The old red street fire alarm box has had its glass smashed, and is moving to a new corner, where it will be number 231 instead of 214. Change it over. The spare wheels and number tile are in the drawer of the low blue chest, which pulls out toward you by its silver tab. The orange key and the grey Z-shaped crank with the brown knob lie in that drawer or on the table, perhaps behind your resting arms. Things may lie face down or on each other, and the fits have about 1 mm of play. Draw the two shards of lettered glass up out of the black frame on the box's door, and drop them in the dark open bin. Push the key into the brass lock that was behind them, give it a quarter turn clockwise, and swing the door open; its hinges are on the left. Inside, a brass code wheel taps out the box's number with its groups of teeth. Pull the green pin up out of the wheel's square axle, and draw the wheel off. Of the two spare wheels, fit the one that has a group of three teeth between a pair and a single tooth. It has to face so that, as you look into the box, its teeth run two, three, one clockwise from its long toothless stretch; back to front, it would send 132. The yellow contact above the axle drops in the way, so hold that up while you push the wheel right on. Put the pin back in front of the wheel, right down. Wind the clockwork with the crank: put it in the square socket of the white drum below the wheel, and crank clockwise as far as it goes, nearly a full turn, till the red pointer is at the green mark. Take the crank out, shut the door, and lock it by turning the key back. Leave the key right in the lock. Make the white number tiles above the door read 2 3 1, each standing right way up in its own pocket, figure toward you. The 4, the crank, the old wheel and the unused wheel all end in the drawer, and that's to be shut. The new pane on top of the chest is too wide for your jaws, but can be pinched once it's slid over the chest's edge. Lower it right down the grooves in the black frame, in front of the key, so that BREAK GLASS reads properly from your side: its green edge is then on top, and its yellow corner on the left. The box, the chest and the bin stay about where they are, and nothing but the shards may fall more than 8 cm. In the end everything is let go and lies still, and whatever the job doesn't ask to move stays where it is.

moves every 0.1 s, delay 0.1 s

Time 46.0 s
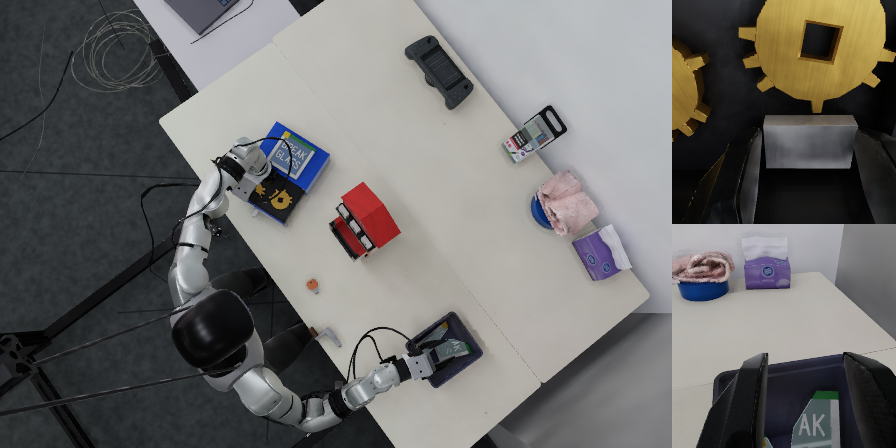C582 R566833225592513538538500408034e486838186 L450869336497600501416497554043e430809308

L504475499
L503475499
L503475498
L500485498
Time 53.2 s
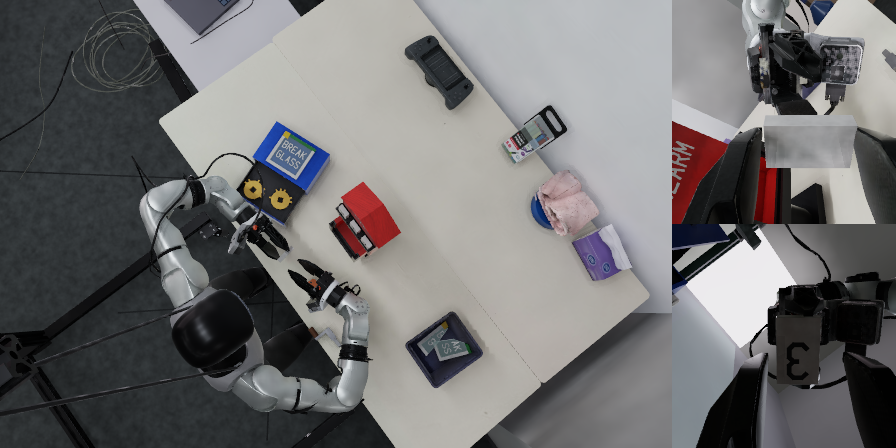C582 R474835273420511559447443438034e505819203 L469832279570512429452581467043e401808305

hold
R498501495496499506500 L499497499504502494490
R497502489491498512500 L498495498508505488490
R497503486487498517500 L497494497512507484490
R497504485486498519500 L496494498513507483490
R496502486486498519500 L496494498514507483490
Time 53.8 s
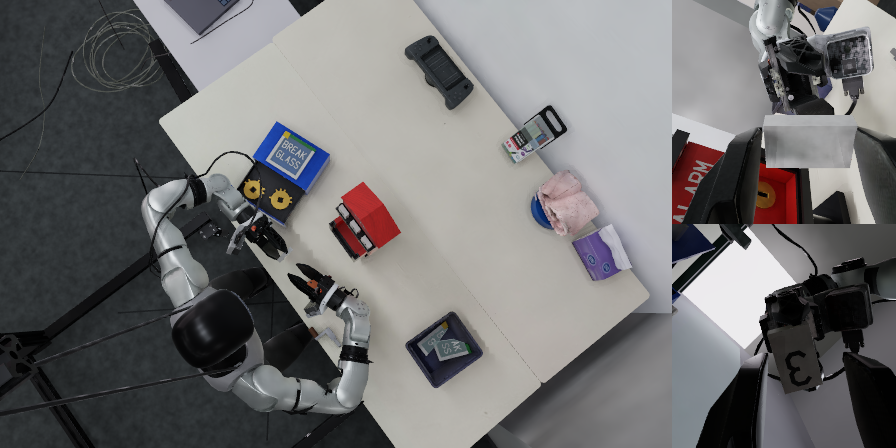C582 R473834270417503556459428444034e504820202 L468830278567508426465591478043e402810305

R496500487487498519500 L496494497515507484490
R496498488487498519500 L497494497516506484490
R496498489487498520500 L496494496516506484490
R496497490488497520500 L496494495517507484490
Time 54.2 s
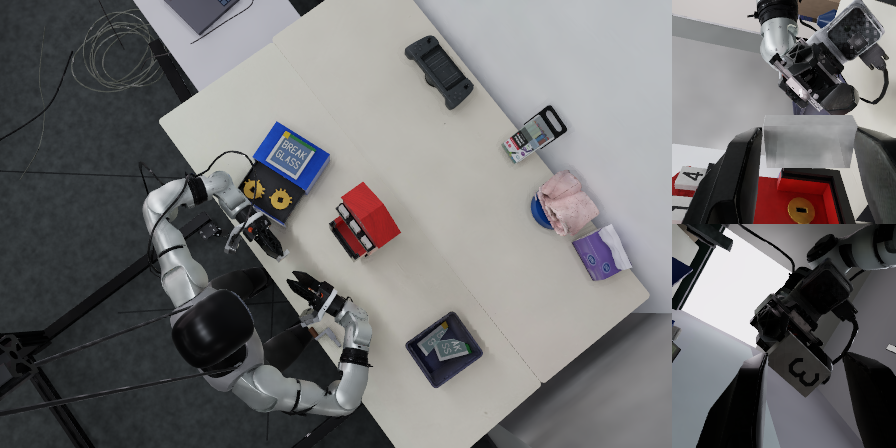C582 R472833266416493554478414454034e504820201 L467828277563508423482598496043e402812305

R495497491488497520500 L496494494517507485490
R495497491488496520500 L497495494518507486490
R494497492489496521500 L497496493518506486490
R494497493489496521500 L498496493518506486490
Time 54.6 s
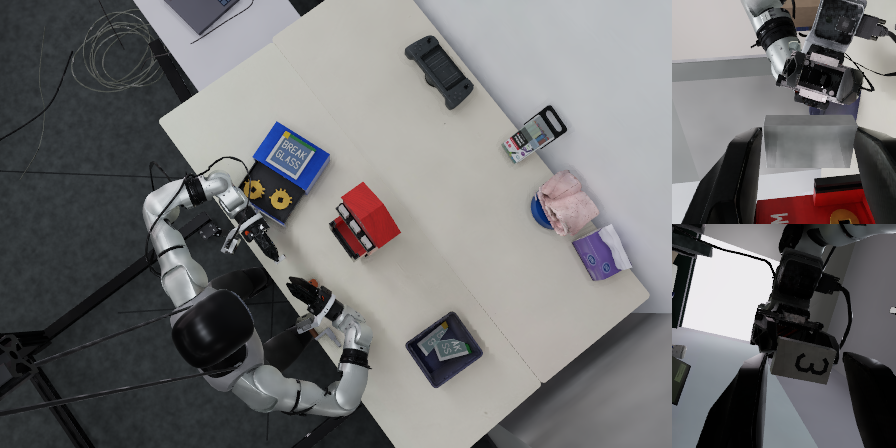C582 R471831264418481553499406465034e504821201 L466826275557514419499599517043e401813305

R495497493490496521500 L498495493518506487490
R497496493490496521500 L499495493518507487490
R498495493490495522500 L499495493519507487490
R499493492490495522500 L501496493519507487490
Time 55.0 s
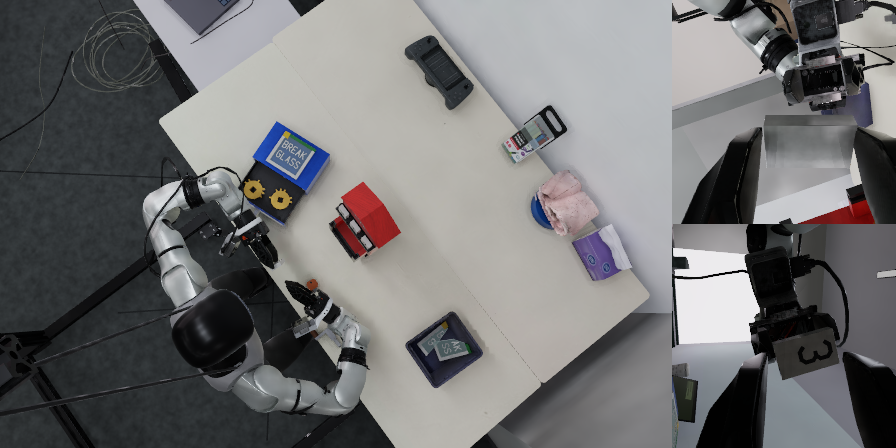C582 R470829262422467553523406475034e503823201 L465824272553523418516592536043e401813305

R501493492490496522500 L502496492519507487490
R503492492490496522500 L503496492518507487490
R504491493490496522500 L504497493518507488490
R505491493490496521500 L505497493517507488490
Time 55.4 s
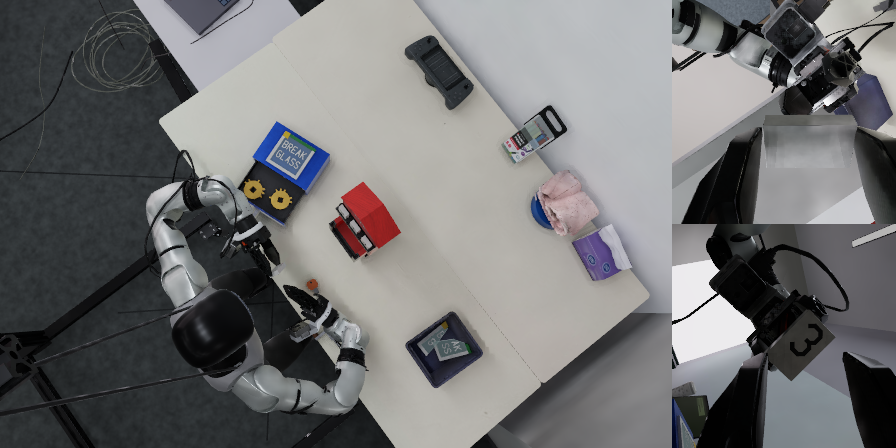C582 R471826260428455553544411485034e502824201 L465823269550531419531581550043e403813305

R505491493491497520500 L505499494516507488490
R504495494493498515500 L503500496512504492490
R501498496495499508500 L504500497511504492490e505496502
R499501497497499504500 L505499497512505491490
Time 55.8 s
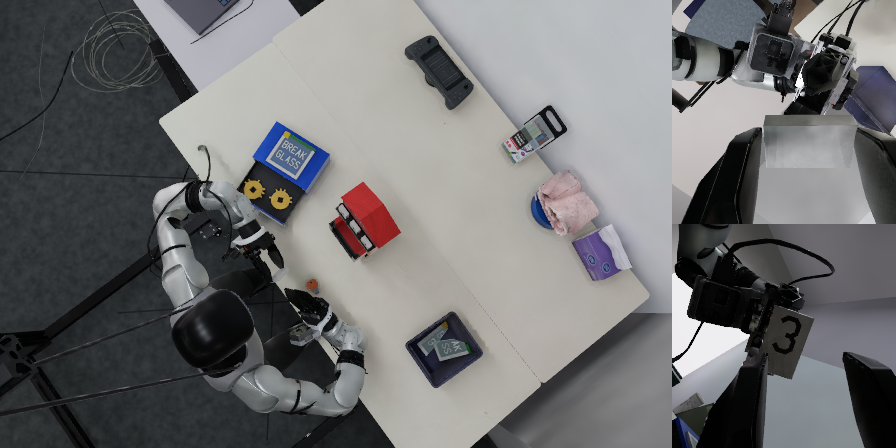C582 R473822258437446556561421492034e502824200 L466822266548539421546566560043e406813307

R498502498498499502500 L506500497511505491490
R498503498 L506501497510505492490
R498503498 L506501496511505491490
R498502499 L506500497510505492490
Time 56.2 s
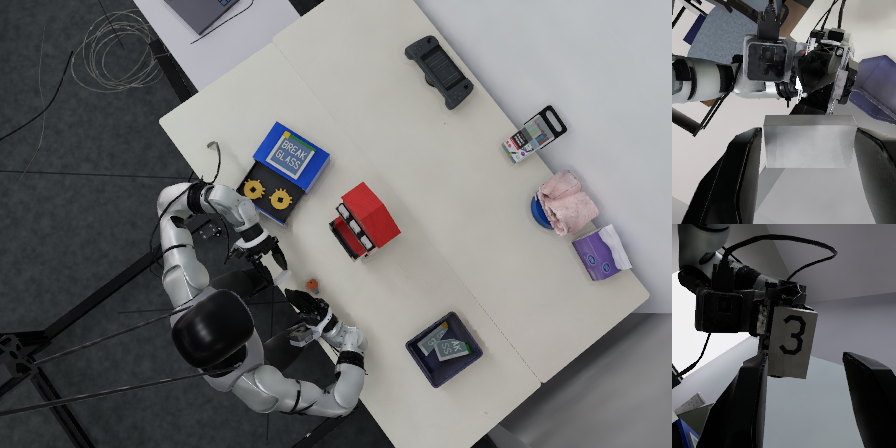C582 R473822258437446556562422493034e502824200 L468821265547543423557551564043e409813307

R498501499 L503501499507502495490
L502502501503500498490
L501502501
L503500502
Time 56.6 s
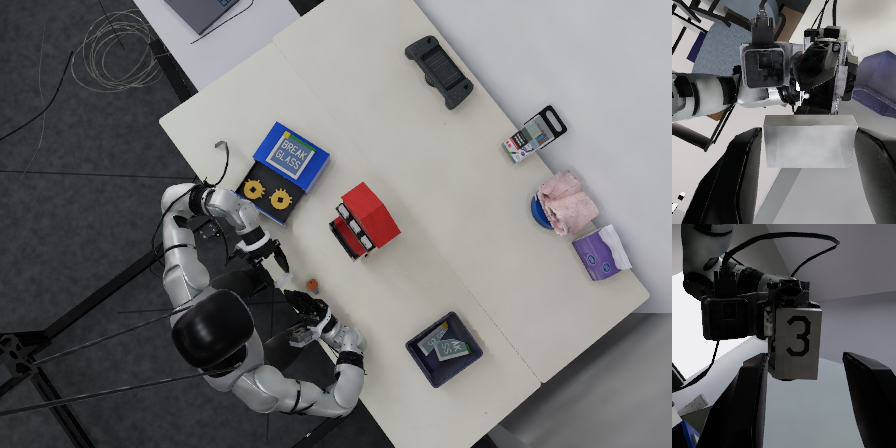C582 R472823258437446556562422494034e502824199 L468821264546546424560547565043e410813308

L503499502
L502500502
hold
hold
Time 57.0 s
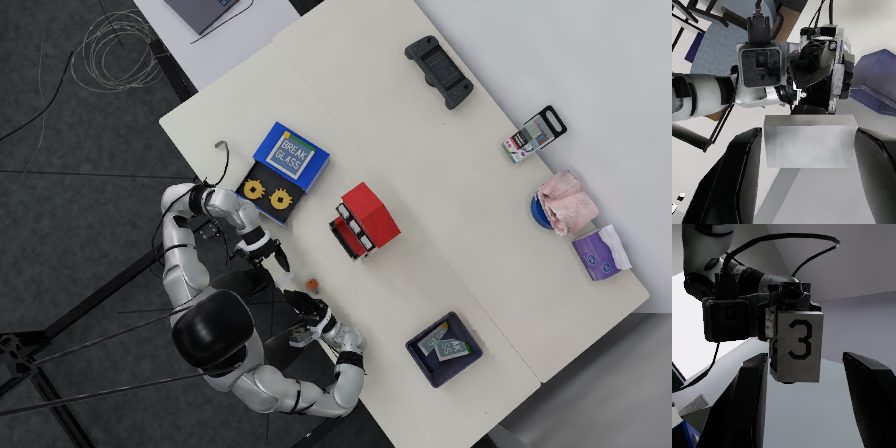C582 R472823258437446556562422494034e502824199 L469821264547546425560545566043e410813308

hold
hold
R497498503499499501500
R493495506
R493495506
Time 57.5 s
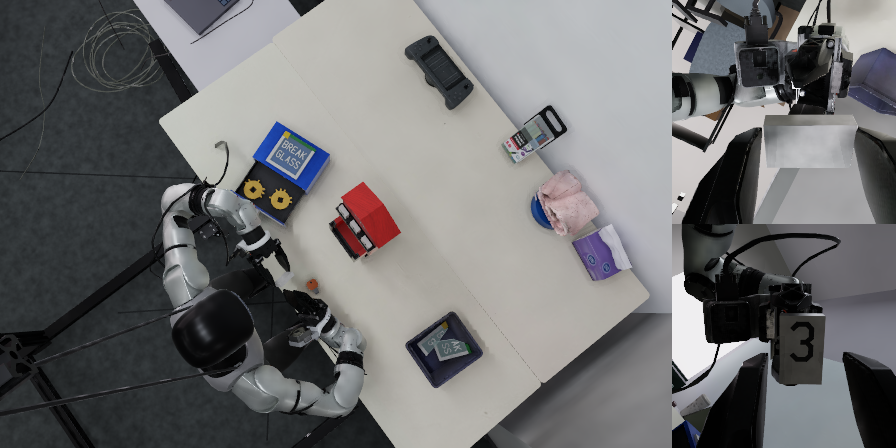C582 R471822258437446556563422496034e502824200 L469821264547546425560545566043e410813308

R493493506
R492492507
R491490509
R491491510
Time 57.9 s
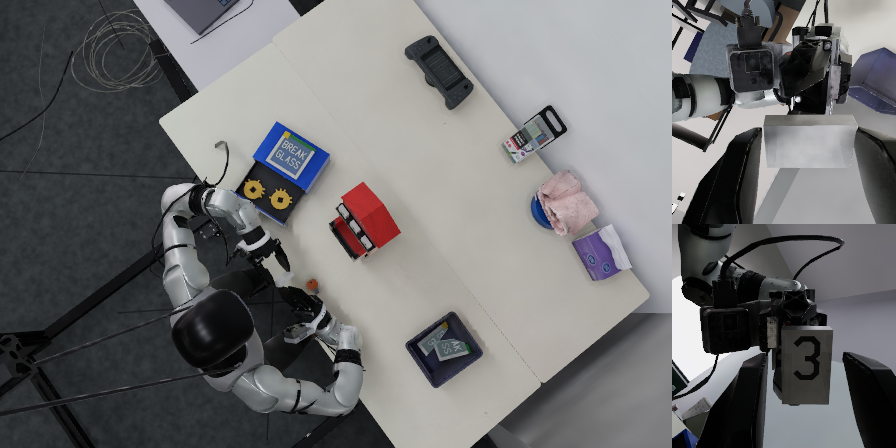C582 R469820261437446556563422496034e503824201 L469821264547546425560545566043e410813308

R494494507
R497497503
R499498501
hold
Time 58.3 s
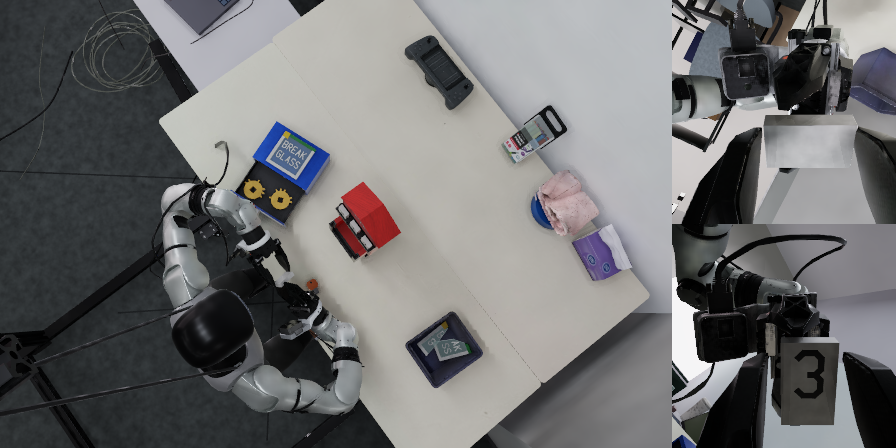C582 R467819262438446556563423496034e503823201 L469821264547546425560545566043e410813308

R500499500500499500479
R500499500500499500479
R500500500500499500488
R499500500500500500488
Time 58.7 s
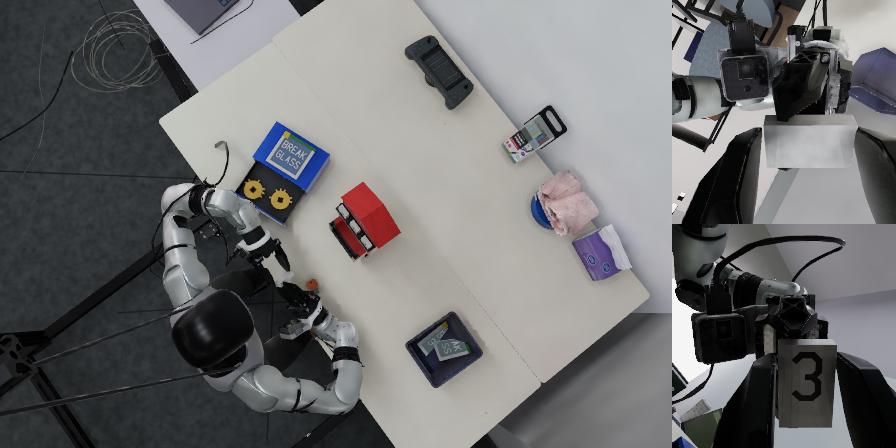C582 R467818262437446556563423496026e503823201 L469821264548546425560545566043e410813308

R499500500500500500488
hold
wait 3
L501500500500500500514
L501500500500500500510
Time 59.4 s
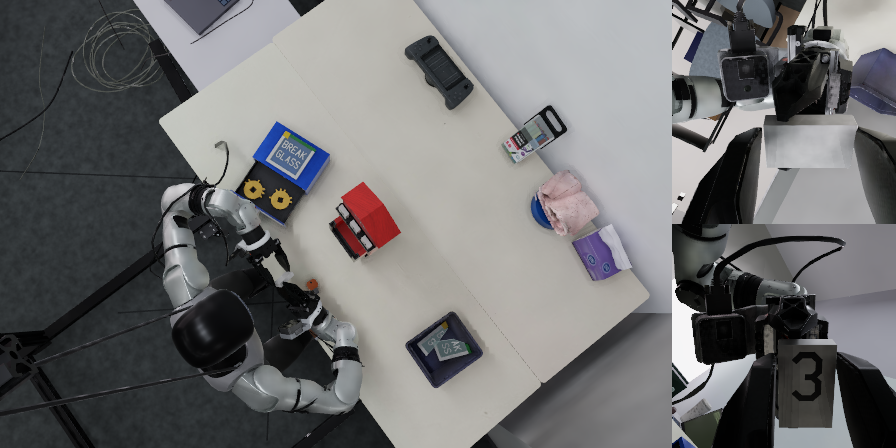C582 R467818262437446556563423496026e503823202 L469821264547546425560545566046e410813308

L500500500500500500506
hold
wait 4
L497498504
L495495509
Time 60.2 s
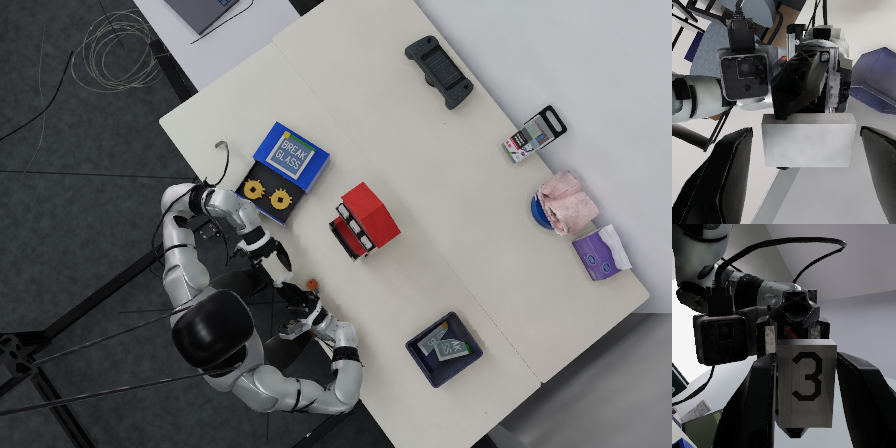C582 R467818262437446556563423496026e503823201 L469821264547546424561546565053e410813308

L494493511
L495493511
L495494509
L497496507
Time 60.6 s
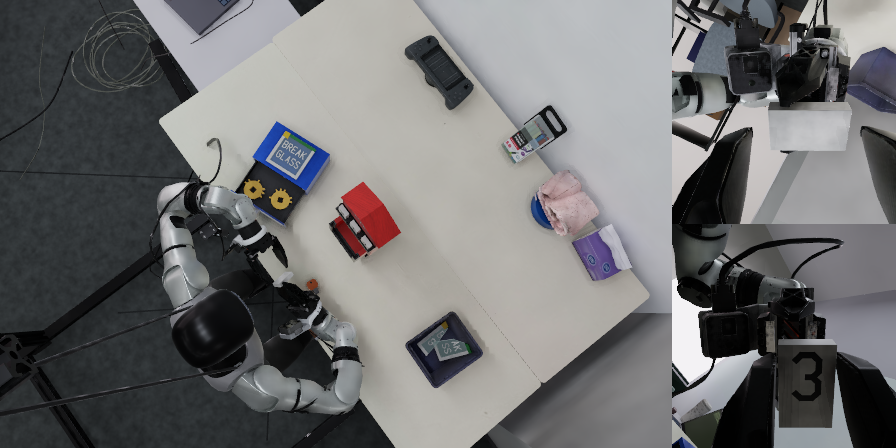C582 R467818262437446556563423496026e503823201 L466819267547546424561546565053e408811307

L498496506
L498496507
L497496508e493491499
L497496508e492490499
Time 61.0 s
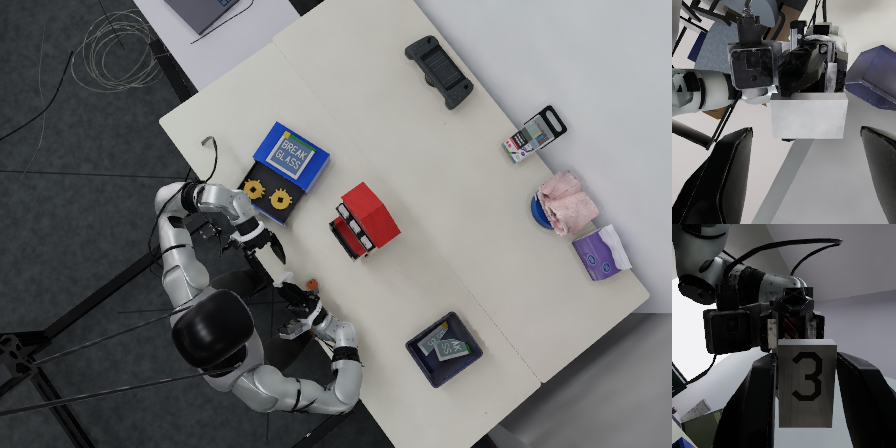C582 R467818262437446556563423496026e503823201 L465818269547546424561546565053e407810307

L498497505
L500499502
L500499501
hold
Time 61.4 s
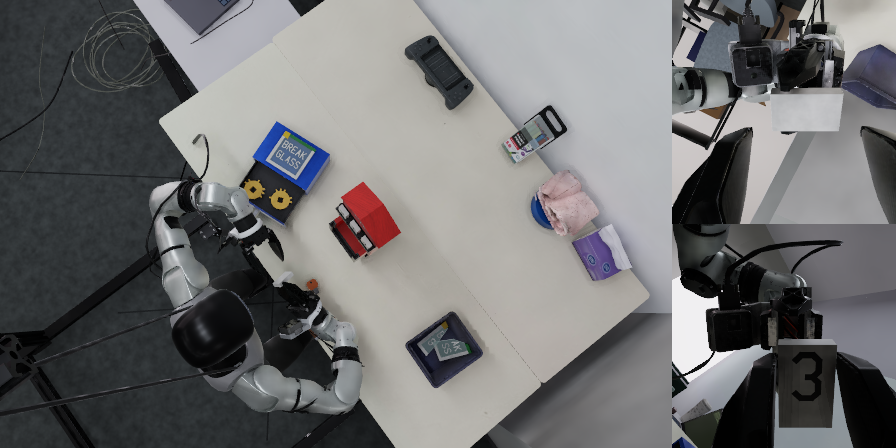C582 R467818262437446556563423496026e503823201 L465817271547546424561545565053e405808307

hold
L500499501500500500483
L500499501500500500483
L500500500501500500491
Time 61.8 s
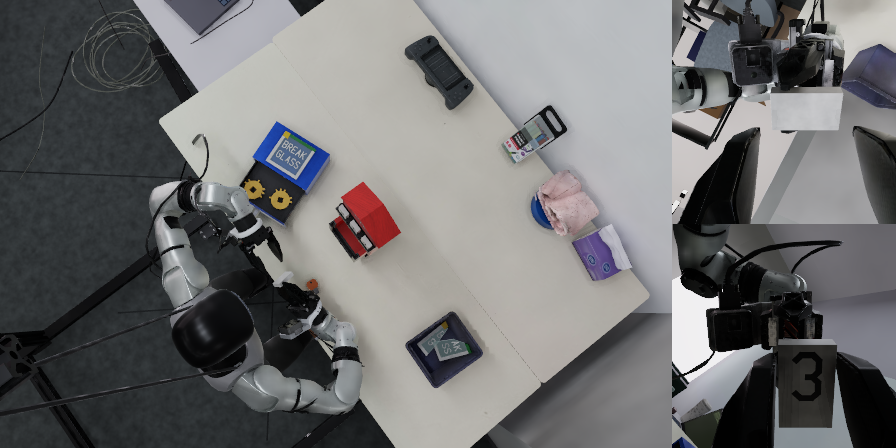C582 R467818262437446556563423496026e503823201 L465817271547545424561546565037e405808307

hold
hold
hold
R511506495496505503490 L506496500493499505500
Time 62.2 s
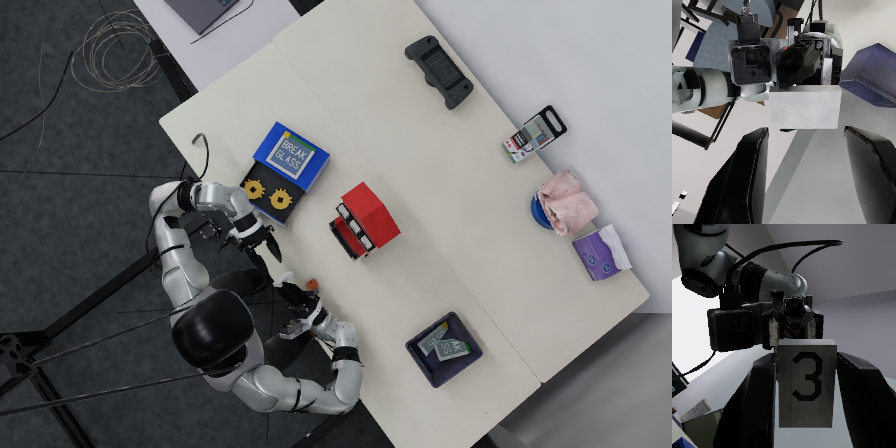C582 R467818262437446556563423496026e503823200 L465817271547546425561545566036e406808307

R522512490493510505490 L512492501487497510500
R531516486490514507490 L515491501482495514500
R533517485489514508490 L514493501480495516500
R523512490493510506490 L509496500486497511500
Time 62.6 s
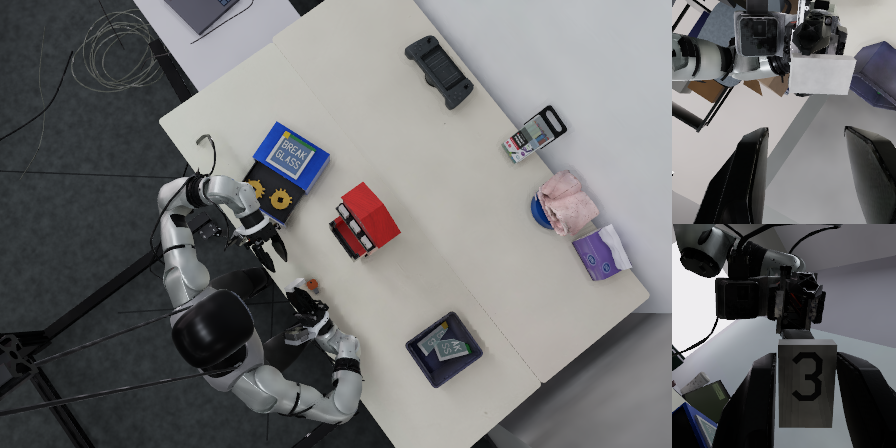C582 R476823258451448570568427494026e502822194 L470814271546539420551562560036e411807308

R523512490492510506490 L509496501486496510500e506494501
R527515487491512507490 L511494501485495511500e506492501
R522513489492510506490 L510493500487496508500
R523513489492511506490 L510493500486495508500
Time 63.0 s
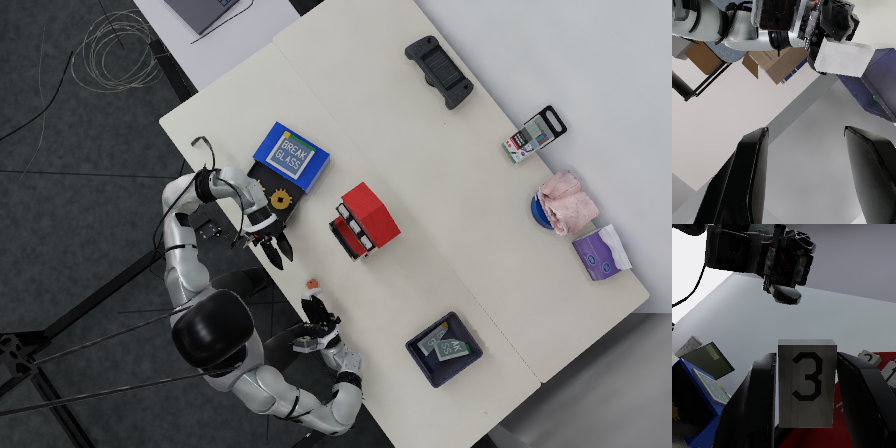C582 R485828255464452580573432492026e500821189 L473812272546532417540576552036e414805309

R528516487490513507490 L512493500484494508500
R523514488492510506490 L510492500487496505500
R524514488492510506490 L510492500485495505500
R528517486490513507490 L511491501484494506500
